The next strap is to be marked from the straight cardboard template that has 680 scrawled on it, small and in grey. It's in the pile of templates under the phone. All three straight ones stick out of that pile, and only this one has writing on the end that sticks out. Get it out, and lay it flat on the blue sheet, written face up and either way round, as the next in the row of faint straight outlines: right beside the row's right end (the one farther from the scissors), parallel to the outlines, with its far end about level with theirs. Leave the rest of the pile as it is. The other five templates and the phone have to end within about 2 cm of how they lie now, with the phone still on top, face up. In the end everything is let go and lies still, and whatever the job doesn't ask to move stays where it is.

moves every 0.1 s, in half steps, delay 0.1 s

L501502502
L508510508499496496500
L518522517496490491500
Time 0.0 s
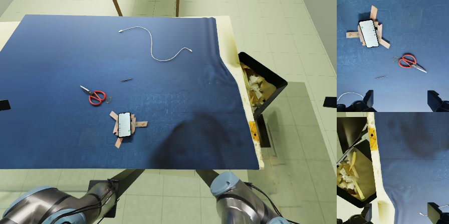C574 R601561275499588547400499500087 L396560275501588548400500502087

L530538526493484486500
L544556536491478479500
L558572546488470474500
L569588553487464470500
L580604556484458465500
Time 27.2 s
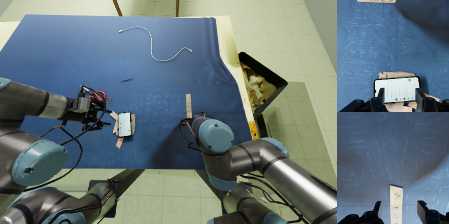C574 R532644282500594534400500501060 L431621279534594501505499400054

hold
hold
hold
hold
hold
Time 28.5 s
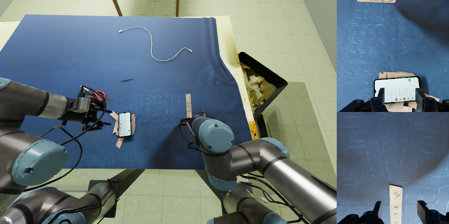C574 R532644282500594534400499501060 L431621279534594501505499400054

done
